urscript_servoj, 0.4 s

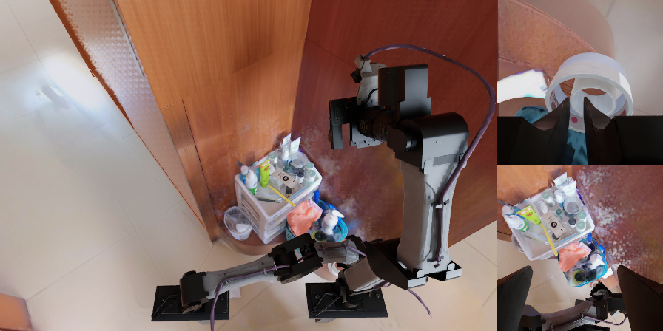R joints 10 88 140 -91 0 0, 275 -180 672, 77 13 -63, 17 -99 0, 87. L joints -76 177 144 -43 1 47, 157 -301 40, 4 -22 -97, -84 53 -16, 13. Camera -146 43 1160, 57 1 -82, -1 -100 -2
servoj([0.1789, 1.5348, 2.4500, -1.5926, 0.0065, 0.0045]) # right
rq_move(0) # right
servoj([-1.3326, 3.0937, 2.5102, -0.7571, 0.0129, 0.8175]) # left
rq_move(216) # left

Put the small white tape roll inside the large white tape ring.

servoj([-1.3239, 2.9045, 2.3762, -0.7835, 0.0233, 0.8010]) # left
rq_move(219) # left
